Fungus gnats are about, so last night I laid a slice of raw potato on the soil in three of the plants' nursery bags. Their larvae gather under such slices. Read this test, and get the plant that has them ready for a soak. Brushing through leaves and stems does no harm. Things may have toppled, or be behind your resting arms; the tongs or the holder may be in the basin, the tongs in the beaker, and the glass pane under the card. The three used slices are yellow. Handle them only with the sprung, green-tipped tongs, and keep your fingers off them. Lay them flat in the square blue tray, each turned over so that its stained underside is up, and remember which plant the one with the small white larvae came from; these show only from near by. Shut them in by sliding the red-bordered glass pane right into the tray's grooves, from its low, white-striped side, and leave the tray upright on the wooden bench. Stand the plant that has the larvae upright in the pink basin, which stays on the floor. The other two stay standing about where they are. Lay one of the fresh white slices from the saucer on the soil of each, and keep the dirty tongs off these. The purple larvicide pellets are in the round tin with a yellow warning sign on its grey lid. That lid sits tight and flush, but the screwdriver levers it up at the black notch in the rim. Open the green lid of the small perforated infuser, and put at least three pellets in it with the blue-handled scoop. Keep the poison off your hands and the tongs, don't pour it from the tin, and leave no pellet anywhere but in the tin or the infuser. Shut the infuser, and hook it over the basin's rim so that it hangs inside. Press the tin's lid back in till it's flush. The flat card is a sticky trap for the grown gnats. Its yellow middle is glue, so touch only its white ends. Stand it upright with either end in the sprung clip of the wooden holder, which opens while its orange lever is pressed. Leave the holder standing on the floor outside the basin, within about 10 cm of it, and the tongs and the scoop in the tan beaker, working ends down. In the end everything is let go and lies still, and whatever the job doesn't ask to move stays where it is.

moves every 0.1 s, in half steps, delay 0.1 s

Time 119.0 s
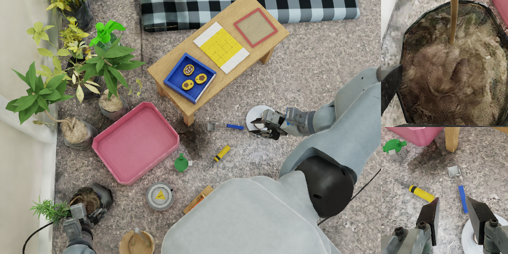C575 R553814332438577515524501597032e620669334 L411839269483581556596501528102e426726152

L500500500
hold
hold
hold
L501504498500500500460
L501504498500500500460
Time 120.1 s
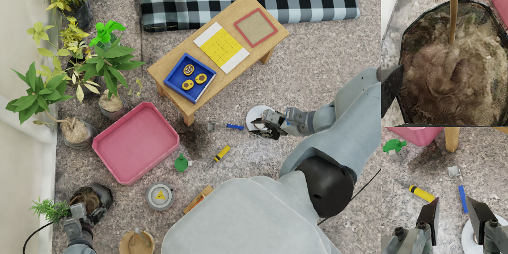C575 R553814332438577515524501597032e620669334 L411839269483581557596500528099e426726152

L501504496
L501504496
L501504496
L501498496
L501492496
L499476507500502500490
L498462522502506501490
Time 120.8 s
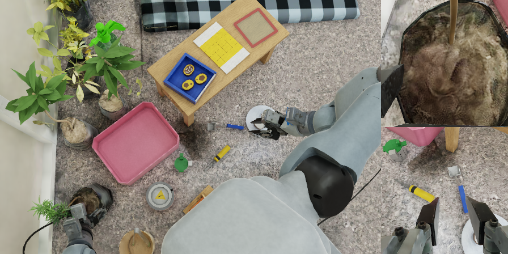C575 R553814332438577515524501597032e620669334 L411839268484582555596500528098e426726152

L490442556504510501490
L486422589507516501490
L486416605510516503490
L490424603510516503490
L496438590509516502490
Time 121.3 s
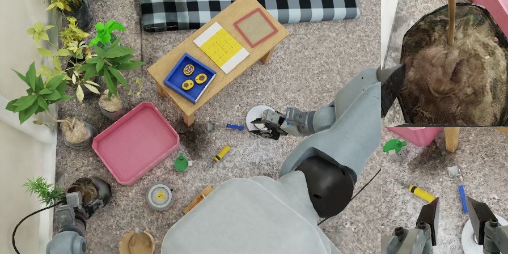C575 R553814332438577515524501597032e620669334 L410829279490583554599500517097e422726158

L501442587507518501490
L497444586507518504490e469500550
L497444586507516504490e467496550
L508446584509518502490
L518450585507520501490
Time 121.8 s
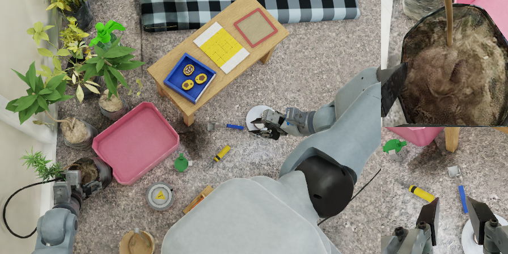C575 R553814332438577515524501597032e620669334 L412823293498583555600500503096e417728167

L520454579507518501490
L529454581508518499490e474494556
L538458580507520501490e472490560
L540460574507520501490
L550464572508520499490
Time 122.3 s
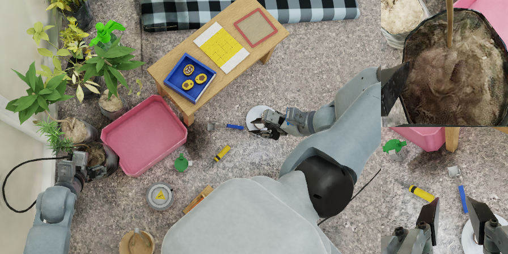C575 R553814332438577515524501597032e620669334 L419818307507583555599500488094e412728180

L555472566507520501490
L548476558506518499490e484492551
L552496538503518500460e485488547
L558512527499518502460
L561512524500516500460
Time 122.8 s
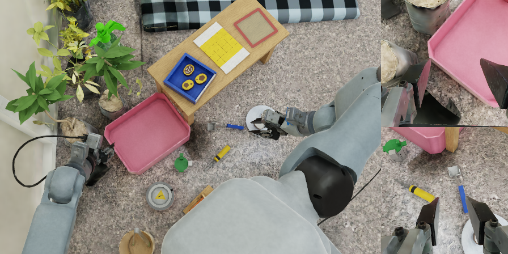C575 R553814332438577515524501597032e620669334 L432814321516581556596501472048e409728191

L500500500500500500460
L500500500500500500473
L505500504500502500488
L521498507
hold
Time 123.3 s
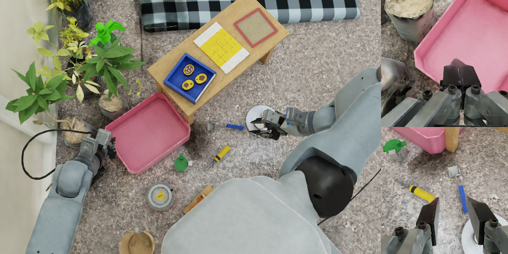C575 R553814332438577515524501597032e620669334 L438815323519581556595500467000e409729195

hold
hold
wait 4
L495500488500498500540
L489500478500496500540
L479500457500492500540
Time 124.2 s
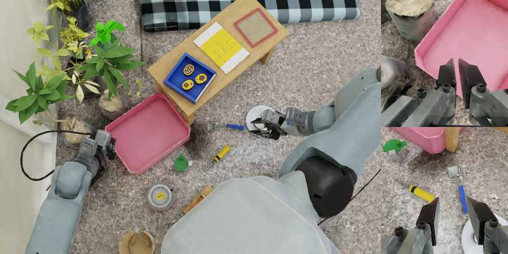C575 R553814332438577515524501597032e620669334 L437815321519581556595500468017e409728193

L473498442503490500540e487466443
L478500451502492501540e486464457
L481502448500494500540
L480496445501494498535
L473502442500492500522
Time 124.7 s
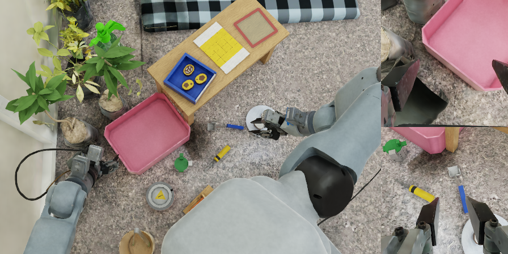C575 R553814332438577515524501597032e620669334 L431814309515580558597500475085e407722182

L478500445500492500510
L477498440501490498500
L475500446500490500500
L476500444500492500500
L476496444503492500500e500456456
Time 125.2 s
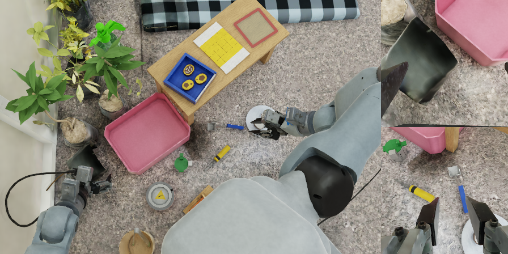C575 R553814332438577515524501597032e620669334 L424814295510580559598501482101e408714169

L473500442500490500500
L482502449500492500500
L488500461501494498500
L488504464
L490502474500496500500
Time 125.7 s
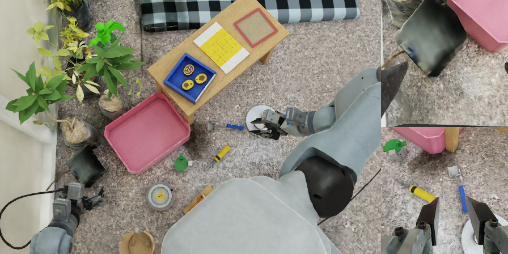C575 R553814332438577515524501597032e620669334 L418814283506579561599501489101e408706161

L493502476
L497502482
L496502483501498498500
L497500487
L496504483498496499500
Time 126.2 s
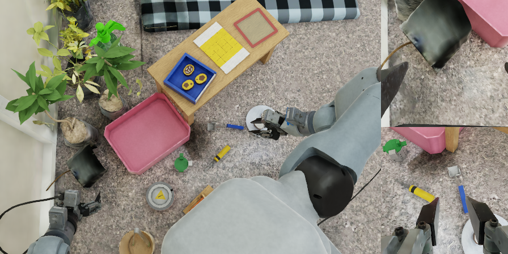C575 R553814332438577515524501597032e620669334 L415814278505579562600501491101e409702158

L496502483
L497502487
L499502494
hold
hold
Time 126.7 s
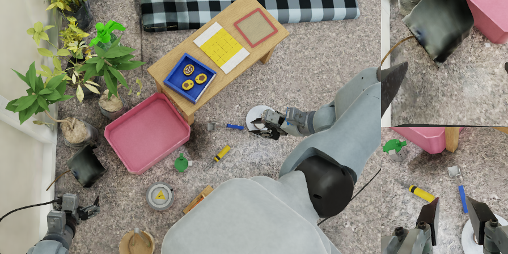C575 R553814332438577515524501597032e620669334 L415814276504579561600501492101e409701157

hold
L503498503497494497500
L502494507494490498500
L500482518488484498500
L497474529483478496500
L499468538481474498500
L498472540483474499500
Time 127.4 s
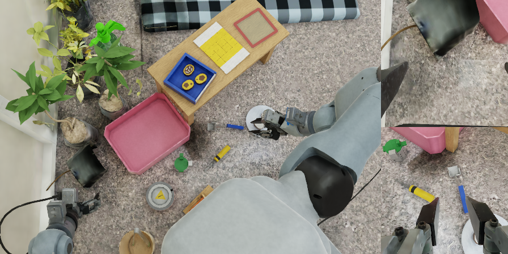C575 R553814332438577515524501597032e620669334 L414812277498586551600497508101e408704160

L503480541483474499500
L497486542482472500500
L497496544482470500500e476526586
L491506542482470503500
L490526546483472504500
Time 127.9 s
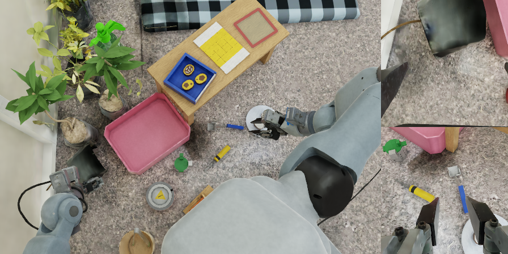C575 R553814332438577515524501597032e620669334 L415811286487594531593500537101e405715178

L492542548485472503500
L490528531490482502500e490506572
L488528524493490502500e485488555
L485532521495492503500
L493536521496492502500
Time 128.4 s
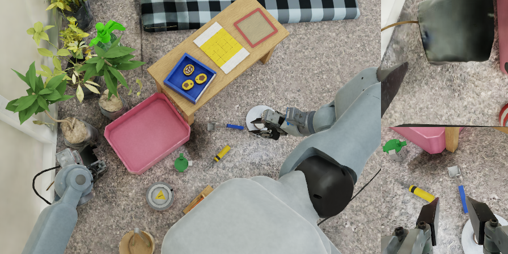C575 R553814332438577515524501597032e620669334 L414818294483596521587505549101e404720194

L494530513496492502500e497496542
L495526509496492502500e493486541
L492514509
L494512508
L496512507499498502500
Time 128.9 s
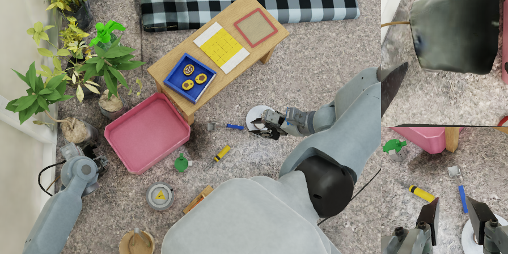C575 R553814332438577515524501597032e620669334 L414824297481597517584507554101e404720203

L496514507e493486528
L498514506e491480529
L492512506499500502500
L495510506
L497504503
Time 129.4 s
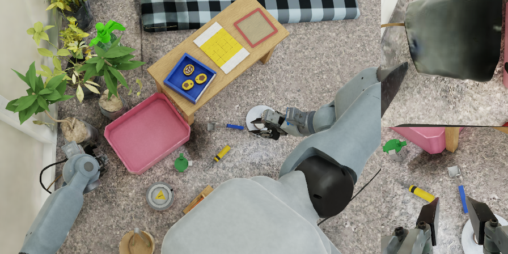C575 R553814332438577515524501597032e620669334 L414827299480597517584508554101e403719207

Le497492510
Le497492510
hold
hold
hold
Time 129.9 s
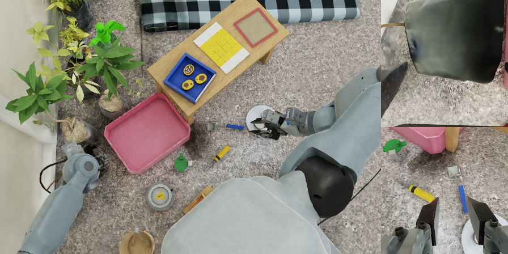C575 R553814332438577515524501597032e620669334 L413828299480597517584508554101e403718208

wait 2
L499506502
L499512504
L497510503
L499512502e497490516
L499514502e496486517
L497512500
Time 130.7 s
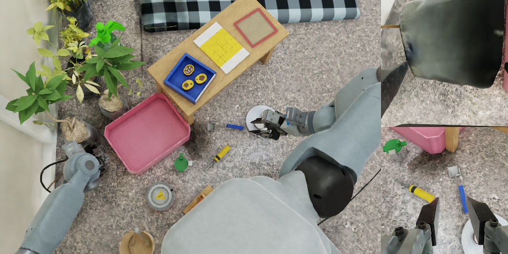C575 R553814332438577515524501597032e620669334 L414830300481597517584507554101e403718210

L496512502
L497514503
L499514502
L498514499e497490513
L500510500e496486515
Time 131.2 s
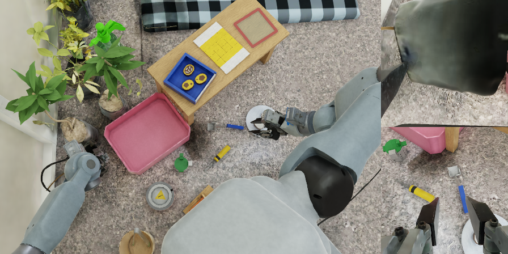C575 R553814332438577515524501597032e620669334 L413833301481597517583507555101e403717212

L496506502
L496506502
L497508500
L500508500
L500508500
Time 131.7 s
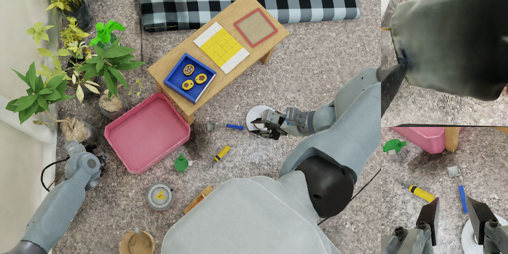C575 R553814332438577515524501597032e620669334 L413835301480597517584508554101e403716214

L500510500e498490512
L498510499e497488513
L496506499
L497506500
L497508500
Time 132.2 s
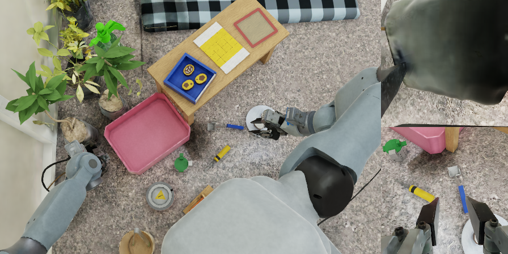C575 R553814332438577515524501597032e620669334 L413836301480597517584508554101e403715216

L499508502
L500500500
L500500500
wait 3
L500498500
L500496500
L501496498499498502500
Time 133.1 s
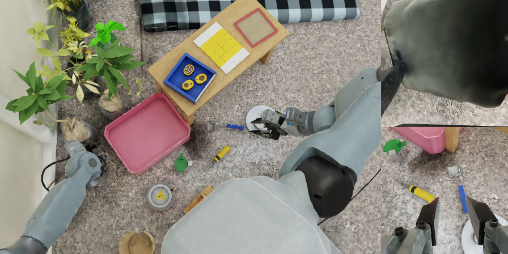C575 R553814332438577515524501597032e620669334 L412837302480597517584508554102e403715217

L500496497
L497498497
L495498496e496488505
L493498496e495486503
L491498495
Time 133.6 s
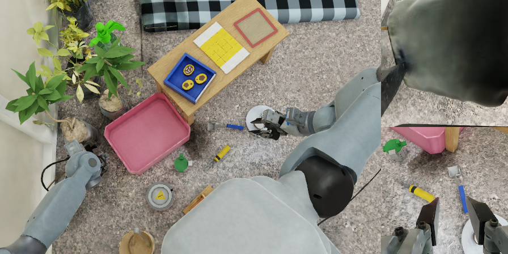C575 R553814332438577515524501597032e620669334 L412836301480597516583508555101e402714217

L494500495
L492500494
L492500494
L492498494
L494500495
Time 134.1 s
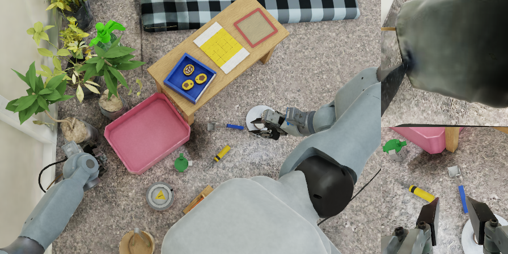C575 R553814332438577515524501597032e620669334 L410836300480597516583508555101e402713217

L495500496
L495500496e496492505
L495500496e496492505
L495500496
hold
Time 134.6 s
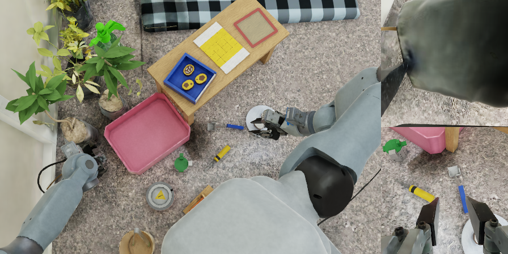C575 R553814332438577515524501597032e620669334 L410836300480597516583508555101e401712217

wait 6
L499500502501500498500
L499500502503502497500
L499502502502502494500
hold
L499502502504502495500
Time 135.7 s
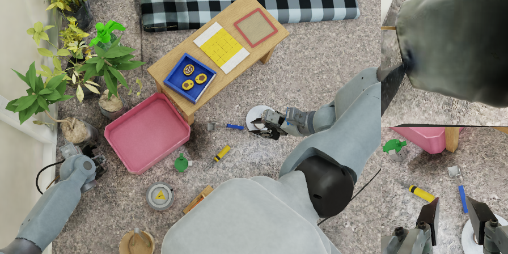C575 R553814332438577515524501597032e620669334 L410837300482597517584506554101e401712216

L500502503505502494500
L499502502505502494500
L499502502504502495500
L499502502502500494500e496490502
L500504503502500494500e496488502
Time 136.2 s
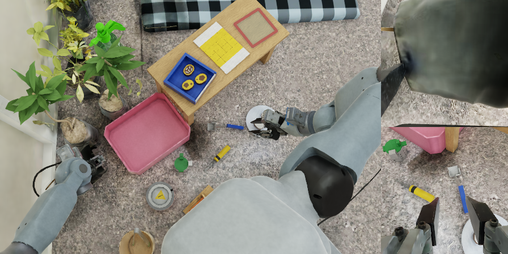C575 R553814332438577515524501597032e620669334 L410837300486597520585501553101e400711214

L499504504
L502504504503502497500
L503506505
L503508505
L503512505
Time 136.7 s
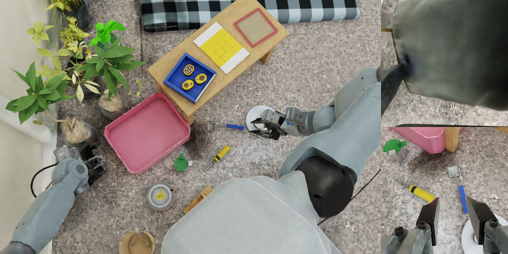C575 R553814332438577515524501597032e620669334 L409838300489597521585498553101e400710215

L503516505
L502512504
L502512504
L503514505
L503512503e501498511
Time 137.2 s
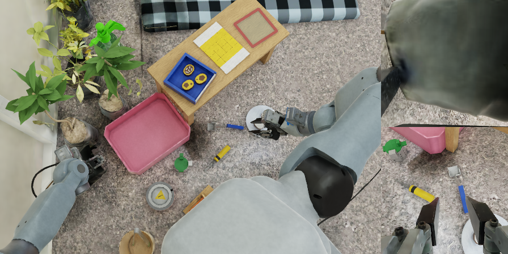C575 R553814332438577515524501597032e620669334 L409841301489597521585498553101e401711216

L503512503e501496511
L502512504
L501510506
L502510504
L503512505
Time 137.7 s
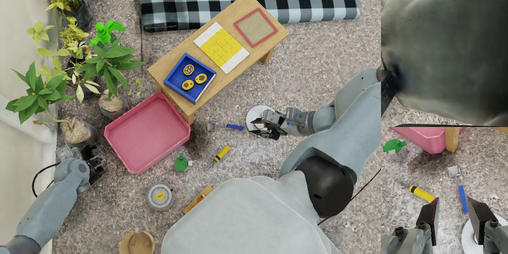C575 R553814332438577515524501597032e620669334 L409844302489597521585498553101e401712218

L505510504
L503504503
L504502501
L506502502
L506502502
L504502501
L504500501
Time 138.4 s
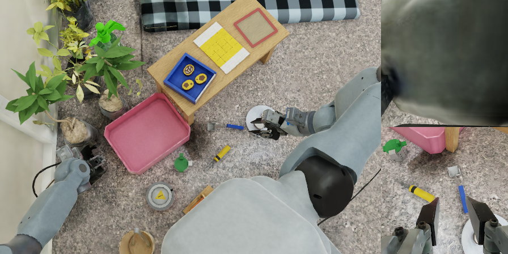C575 R553814332438577515524501597032e620669334 L409845302489597521585498553102e402712219

L504500501
L503500503
L503500503
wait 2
L502500501500500500460
L502500501500500500460
L502500501500500500460
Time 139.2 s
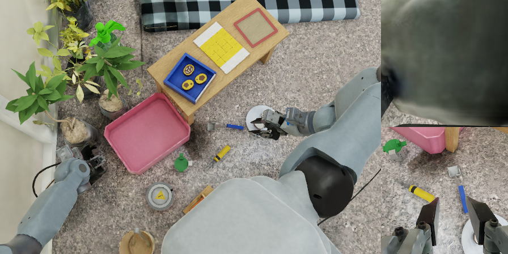C575 R553814332438577515524501597032e620669334 L409845302489597521585498553100e402712219

L502500501500500500460
L500500500500500500460
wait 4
L500496500
L500492500
L502478501
L500466503
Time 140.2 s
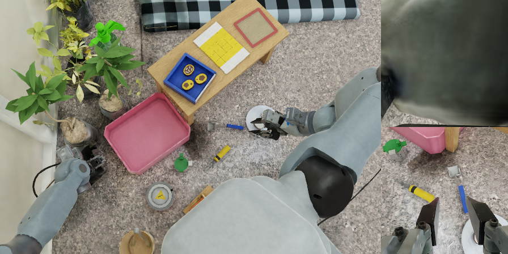C575 R553814332438577515524501597032e620669334 L409844301489597521585498553099e402712218

L498450509
L493434521
L497428529506500502490
L502426533507502501490
L515426538507506501490
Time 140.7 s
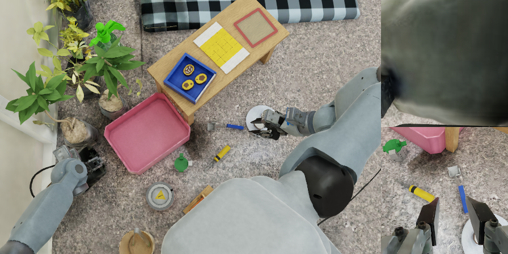C575 R553814332438577515524501597032e620669334 L410836299489598519585499553099e399707215

L521428543507508501490
L531432551509514502490
L540434556510520503490
L541440554510526503490
L542446553510530503490
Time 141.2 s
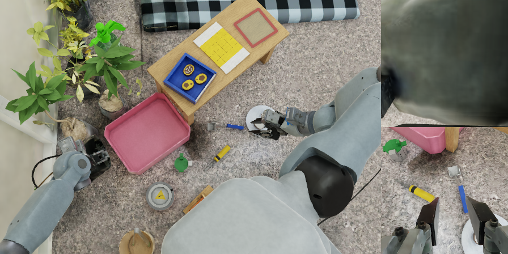C575 R553814332438577515524501597032e620669334 L418823306492597523592498540099e398701216

L536454548510530503490e495462525
L531458544512530505490e497460526
L527462543512530505490
L525464542512530505490
L525468539513530506490
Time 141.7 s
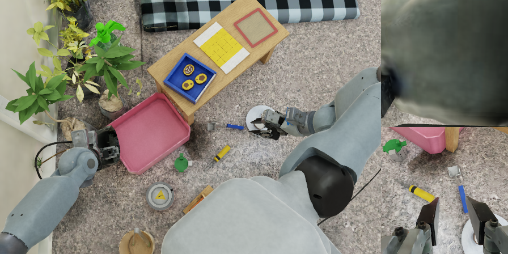C575 R553814332438577515524501597032e620669334 L426818312496595530599499516099e397696220

L526468537513530506490e501462524
L526470537513530506490e501458530
L524470537512530507490
L519472536514528509490
L519474536515530507490
